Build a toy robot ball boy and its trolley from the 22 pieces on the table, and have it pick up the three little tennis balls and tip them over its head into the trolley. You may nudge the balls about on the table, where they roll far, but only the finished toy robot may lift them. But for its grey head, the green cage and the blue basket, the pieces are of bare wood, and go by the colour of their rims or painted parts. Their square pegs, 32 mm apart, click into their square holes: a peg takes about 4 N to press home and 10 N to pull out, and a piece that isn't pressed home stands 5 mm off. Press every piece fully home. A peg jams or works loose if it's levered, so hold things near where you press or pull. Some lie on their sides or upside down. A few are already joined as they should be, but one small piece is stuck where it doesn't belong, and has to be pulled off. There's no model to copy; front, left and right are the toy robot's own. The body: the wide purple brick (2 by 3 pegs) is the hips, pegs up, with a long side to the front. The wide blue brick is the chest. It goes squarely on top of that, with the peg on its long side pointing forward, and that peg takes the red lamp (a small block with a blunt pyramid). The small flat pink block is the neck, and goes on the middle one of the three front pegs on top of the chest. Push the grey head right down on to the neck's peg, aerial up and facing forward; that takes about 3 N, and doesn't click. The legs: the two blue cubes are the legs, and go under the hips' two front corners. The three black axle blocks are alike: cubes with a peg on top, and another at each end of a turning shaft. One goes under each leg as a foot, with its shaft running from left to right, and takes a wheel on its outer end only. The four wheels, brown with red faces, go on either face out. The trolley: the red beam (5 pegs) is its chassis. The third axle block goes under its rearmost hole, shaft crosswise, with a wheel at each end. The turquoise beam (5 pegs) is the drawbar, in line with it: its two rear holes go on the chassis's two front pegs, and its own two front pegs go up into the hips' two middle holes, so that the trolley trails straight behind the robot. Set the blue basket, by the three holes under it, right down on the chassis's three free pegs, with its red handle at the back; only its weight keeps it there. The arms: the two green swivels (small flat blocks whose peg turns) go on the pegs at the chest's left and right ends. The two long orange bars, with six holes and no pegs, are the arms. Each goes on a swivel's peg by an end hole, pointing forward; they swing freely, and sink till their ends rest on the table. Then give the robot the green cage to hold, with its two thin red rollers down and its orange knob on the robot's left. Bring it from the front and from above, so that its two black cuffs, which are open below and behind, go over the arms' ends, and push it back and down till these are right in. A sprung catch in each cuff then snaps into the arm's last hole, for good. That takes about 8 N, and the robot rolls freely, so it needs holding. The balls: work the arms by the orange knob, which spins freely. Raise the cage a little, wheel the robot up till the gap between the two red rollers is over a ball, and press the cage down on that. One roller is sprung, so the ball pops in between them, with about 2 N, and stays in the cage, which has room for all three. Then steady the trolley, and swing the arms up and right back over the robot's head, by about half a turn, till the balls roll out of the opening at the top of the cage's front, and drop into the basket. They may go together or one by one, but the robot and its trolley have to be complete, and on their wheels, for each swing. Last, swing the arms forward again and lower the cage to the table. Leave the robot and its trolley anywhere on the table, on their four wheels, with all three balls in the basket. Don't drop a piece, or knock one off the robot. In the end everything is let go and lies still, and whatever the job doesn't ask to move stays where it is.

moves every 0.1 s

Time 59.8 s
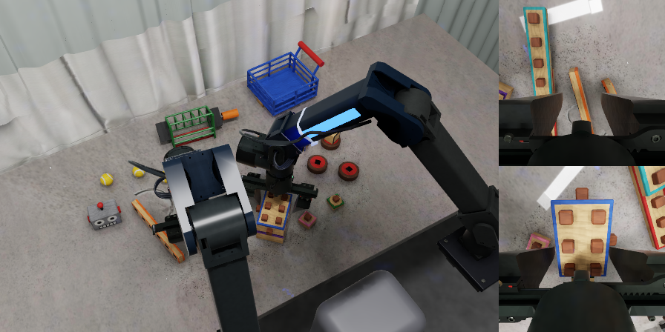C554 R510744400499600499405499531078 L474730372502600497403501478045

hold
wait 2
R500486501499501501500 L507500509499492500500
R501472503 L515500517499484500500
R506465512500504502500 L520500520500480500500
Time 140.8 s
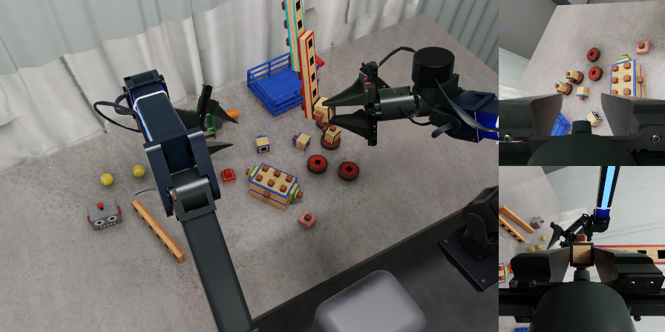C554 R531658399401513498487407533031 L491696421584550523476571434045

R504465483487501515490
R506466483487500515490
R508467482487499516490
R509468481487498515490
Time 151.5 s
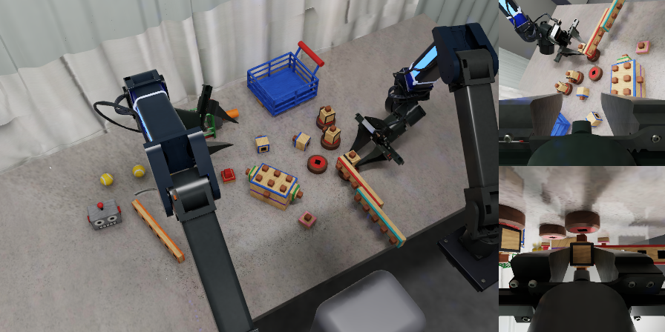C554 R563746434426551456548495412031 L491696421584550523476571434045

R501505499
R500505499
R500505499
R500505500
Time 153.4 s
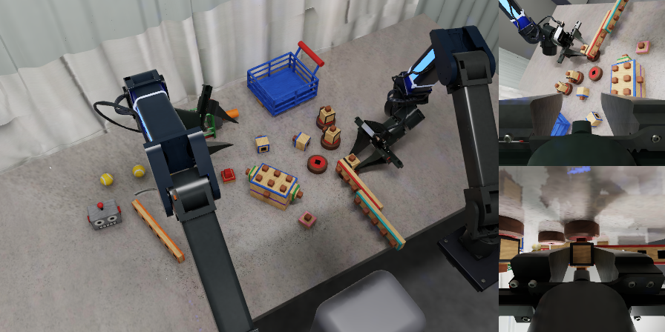C554 R563749433426550456548494413031 L491696421584550523476571434045

R505511500501497498490
R507515499504496496490
R509518499506496494490
R510518500507496492490
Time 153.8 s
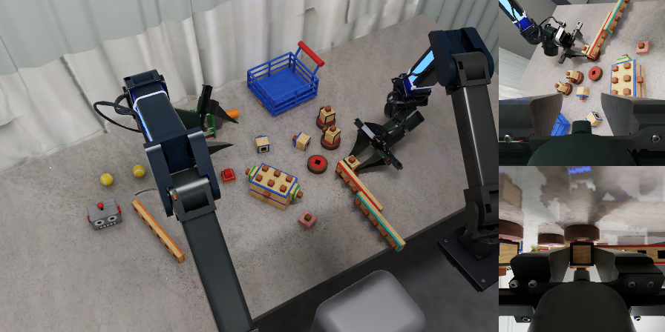C554 R563750433425550456548496413031 L491696421584550523476571434045

R510517500506496492490
R511520500506495490490
R513523500506494488490
R514525500507494486490
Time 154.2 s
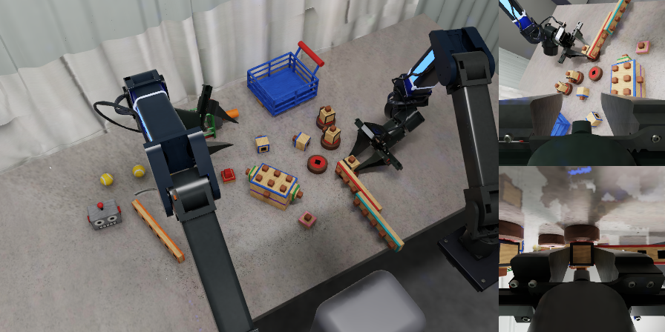C554 R563750433425551457547495412031 L491696421584550523476571434045

R515527501508493486490
R516528502507492487490
R517529502506492487490
R517528501508492488490
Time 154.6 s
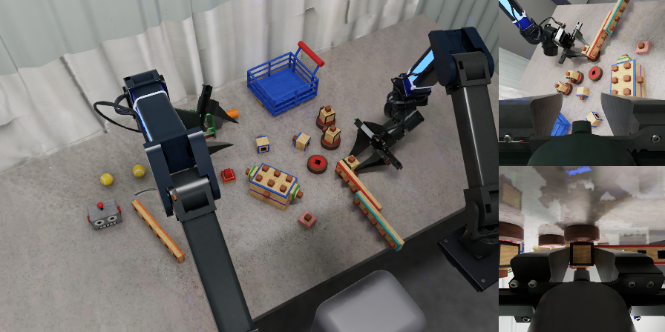C554 R563750433425550456547493412031 L491696421584550523476571434046

R516528501510492489490
R515528500509492489490
R515528501509492488490
R515528501509492488490
R516528501508492488490
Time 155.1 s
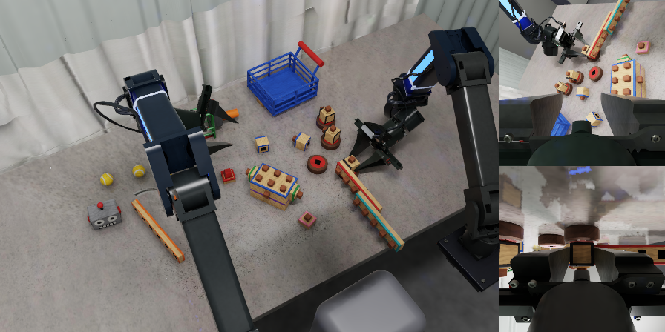C554 R563750433425550456548494412031 L491696421584550523476571434046

R516528501508492488490
R515528500509492488490
R515528500509493488490
R516528501509493488490
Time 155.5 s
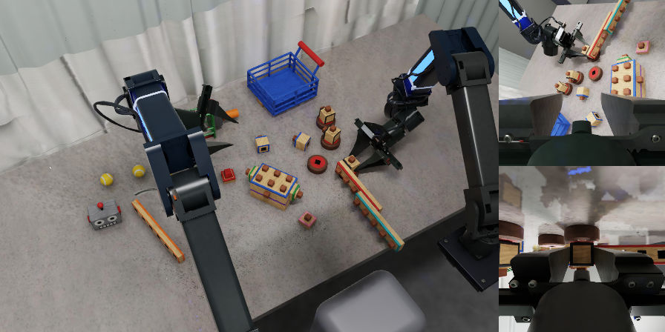C554 R563750433425550457548495412031 L491696421584550523476571434046

R516528501508492488490
R515528501508492488490
R515528501508492488490
R515528501509492488490
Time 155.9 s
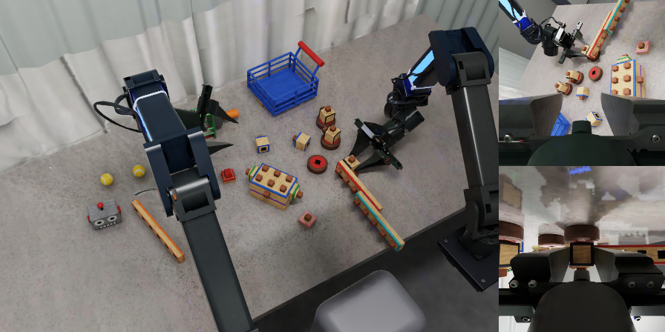C554 R563750433425550456548494412031 L491696421584550523476571434046

R516528501509492488490
R513523501507494490490
R510517501506495492490
R507512500505496494490
R504507500503498497490
R501502500501499499490
R498497500500500501490
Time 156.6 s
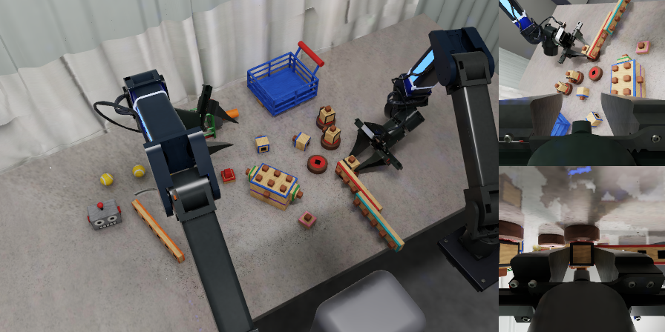C554 R563750433425550456548495412031 L491696421584550523476571434046

R499498500500500500516
R499498500500500500515
R500498501500500500513
R500499502
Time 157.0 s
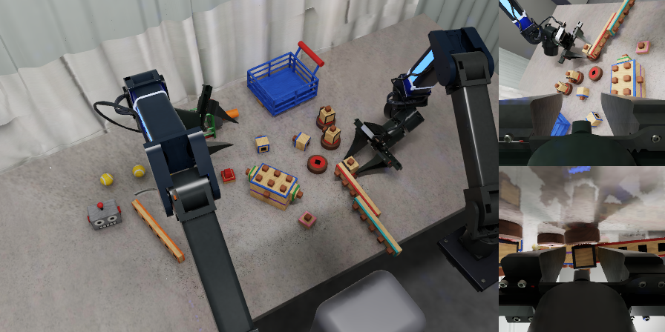C554 R563750433425550456548495412045 L491696421584550523476571434046

hold
hold
hold
R508494505
R515488510500500498500
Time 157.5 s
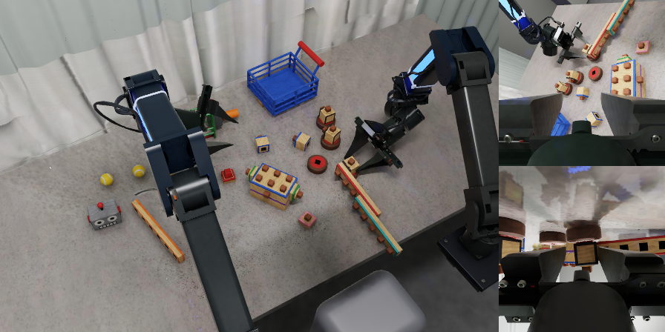C554 R564749435425550456547494412045 L491696421584550523476571434046

R516485510497500493500
R511485507495499490500
R503486504493499486500
R498487501492500483500
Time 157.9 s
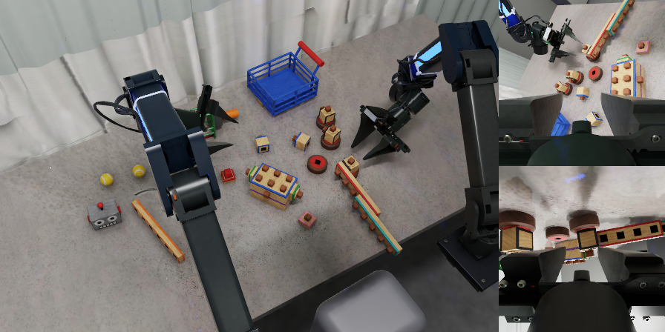C554 R567742438432557454546484413046 L491696421584550523476571434046

R495487501492501480500
R494488501492502479500
R494491503494504479500
R495493504495505479500
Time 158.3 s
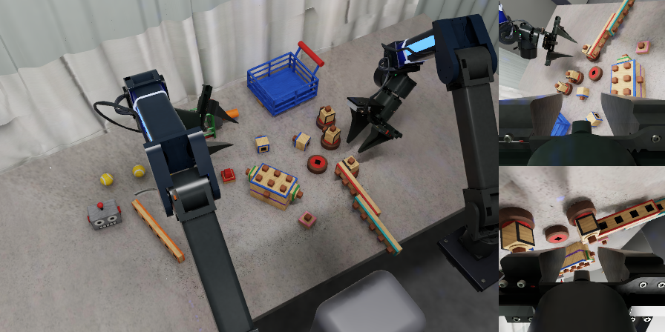C554 R564736439446568450538467414046 L491696421584550523476571434046

R494498506497506479500
R493501507498507479500
R492502508499508480500
R491502510501509481500
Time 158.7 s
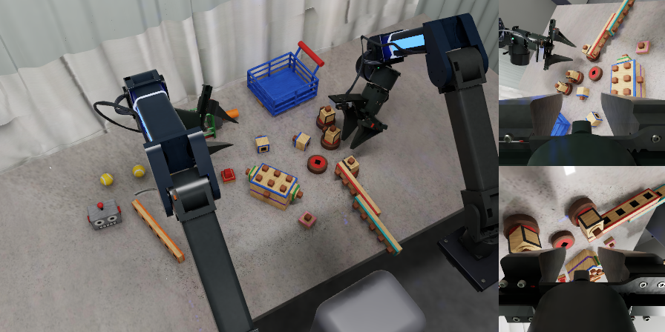C554 R560735440461579452522457412046 L491696421584550523476571434046

R491501511502510481500
R490501513504510481500
R489500513505511482500
R488500513506512483500
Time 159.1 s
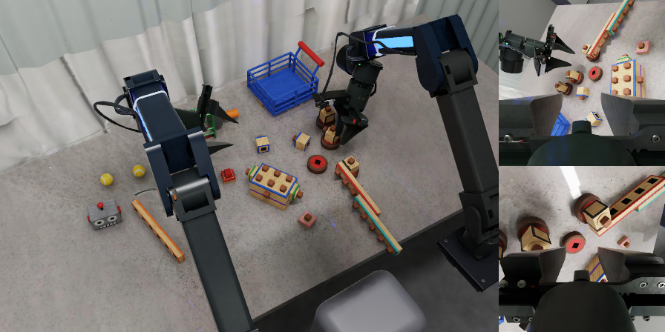C554 R555734443475588459501458409046 L491696421584550523476571434046

R487499514507513484500
R486497515508514485500
R486499515509515486500
R486501515510515487500
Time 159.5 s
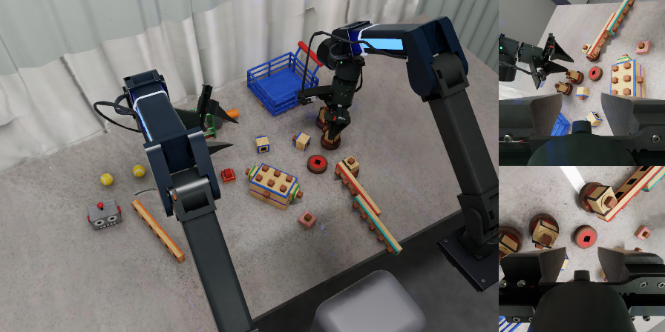C554 R549732446487594470479468408046 L491696421584550523476571434046

R485505516511515488500
R483508516511516489500
R483512515512517491500
R482512515512517492500
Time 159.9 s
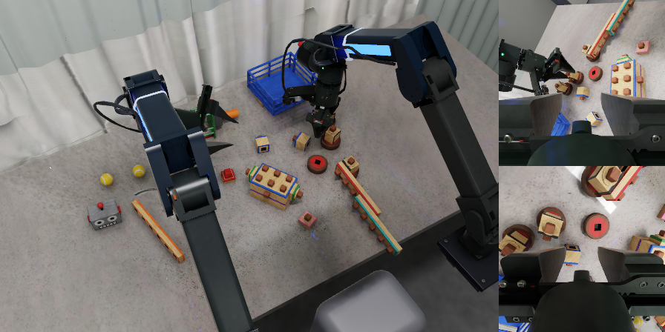C554 R542734449496598483459483411046 L491696421584550523476571434046

R483512515512515494500
R486512513511513496500
R489510512509510497500
R493510510506507498500
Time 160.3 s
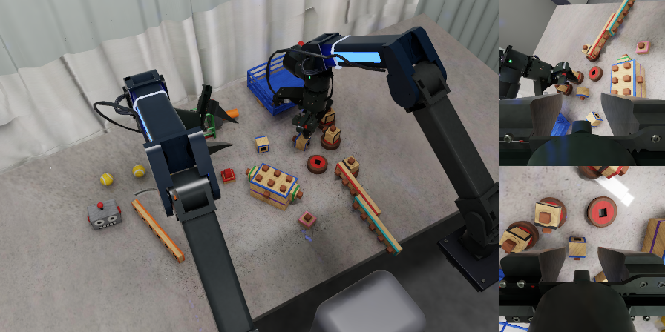C554 R537738451499600493446494416046 L491696421584550523476571434046

R496511508505504499500
R497510507504503499500
R496510507504503499500
R496510507504502499500
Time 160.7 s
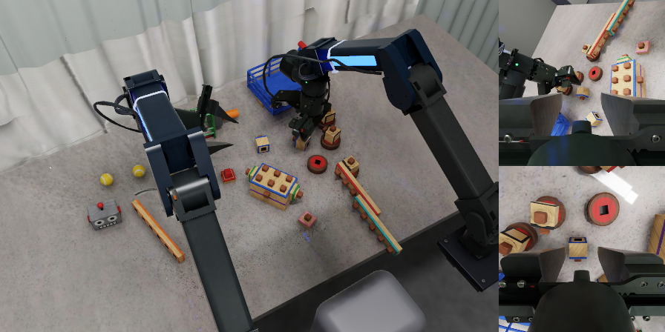C554 R536741451501600495443496418046 L491696421584550523476571434046

R496510507504502500500
R497507507504502500500
R498504507503501500500
R499503506503500500500
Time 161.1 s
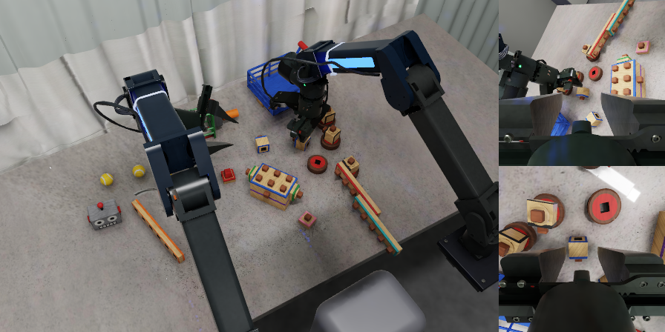C554 R535743451501600496442497419046 L491696421584550523476571434046

R499503506
R499503506
R499502506
R499502505
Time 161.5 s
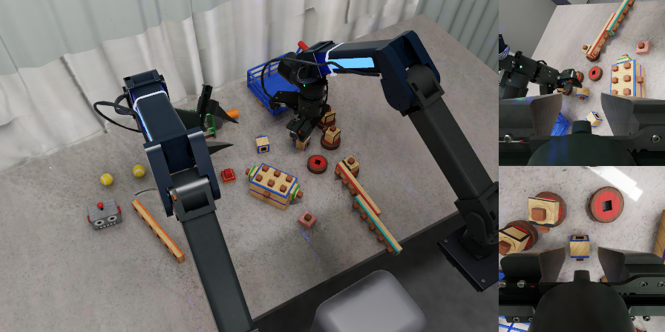C554 R535743452501600498442499419046 L491696421584550523476571434046

R500502503
hold
hold
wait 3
R500506500
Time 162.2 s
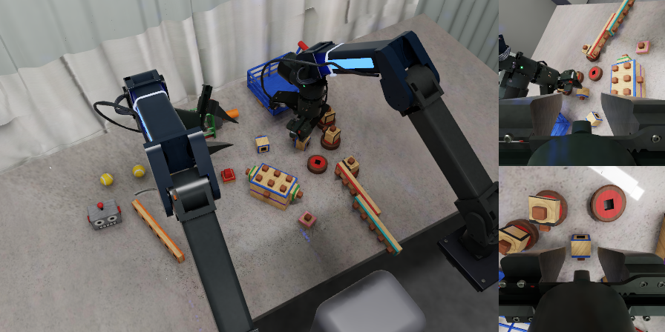C554 R535744453501600499442499419046 L491696421584550523476571434046

R500512501
R501510501
R501509500
R500508500
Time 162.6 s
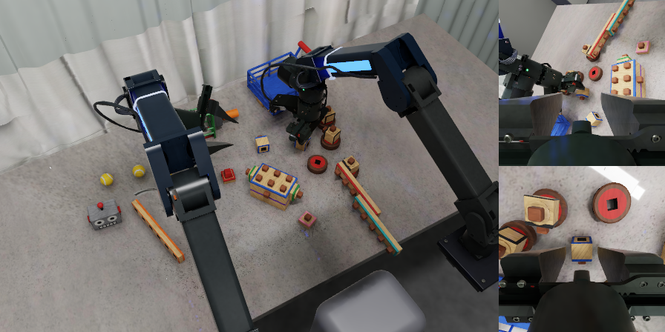C554 R535747453501600499441499419046 L491696421584550523476571434046

R500509499
R501508499
R500505500
R500505500
